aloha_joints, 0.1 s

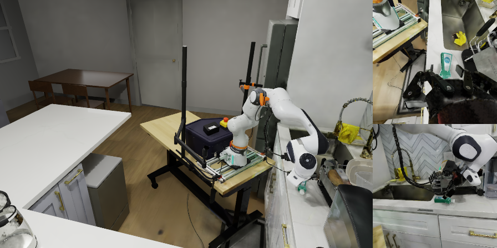R joints -5 23 -21 -99 32 86 15, 516 -96 303, -28 58 -77, 78 61 17, 71. Camera 998 -1245 1178, -72 53 -44, 60 80 0
[-0.084, 0.396, -0.371, -1.720, 0.556, 1.509, 0.256, 0.82]

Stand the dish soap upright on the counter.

[-0.095, 0.469, -0.367, -1.651, 0.609, 1.456, 0.347, 0.82]
